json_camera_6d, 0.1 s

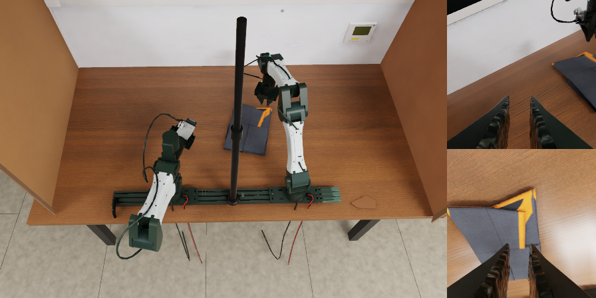R 192 -210 1491, -1 56 83, 92 32 -21, 27. L -150 -98 1329, 24 -71 67, 89 44 14, 29. Camera 1240, 0 -54 -84
{"right": {"position": [0.192, -0.210, 1.491], "rotation": [0.382, -0.767, 0.515, 0.924, 0.321, -0.207], "gripper": 0.027}, "left": {"position": [-0.150, -0.098, 1.329], "rotation": [0.392, -0.556, -0.733, 0.888, 0.438, 0.143], "gripper": 0.029}}

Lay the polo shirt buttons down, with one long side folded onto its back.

{"right": {"position": [0.197, -0.200, 1.510], "rotation": [0.369, -0.771, 0.520, 0.929, 0.304, -0.210], "gripper": 0.028}, "left": {"position": [-0.150, -0.098, 1.329], "rotation": [0.392, -0.556, -0.733, 0.888, 0.438, 0.143], "gripper": 0.028}}
